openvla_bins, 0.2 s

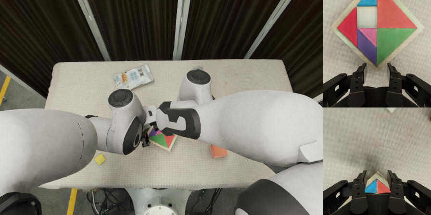R 81 82 841, -8 52 85, 29 83 -48, 37. L -67 126 824, 14 47 87, 30 82 -49, 37. Camera 850, -1 -41 -91

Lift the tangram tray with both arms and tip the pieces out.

132 127 122 102 137 127 0 132 126 122 102 136 126 0
